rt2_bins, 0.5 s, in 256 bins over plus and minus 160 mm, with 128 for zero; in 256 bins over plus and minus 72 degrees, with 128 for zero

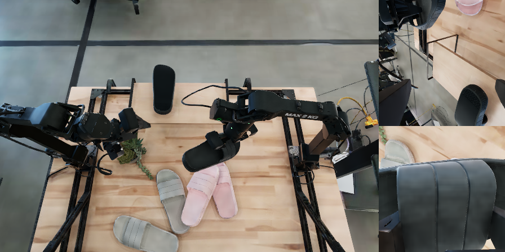R 6 -100 242, -13 29 -95, 45 -83 -32, 56. L 7 167 354, 28 -73 -62, -7 63 -77, 79. Camera -303 15 1047, 43 0 -90, 0 -100 0

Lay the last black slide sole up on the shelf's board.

0 153 129 140 130 131 112 143 128 128 128 128 128 128 0
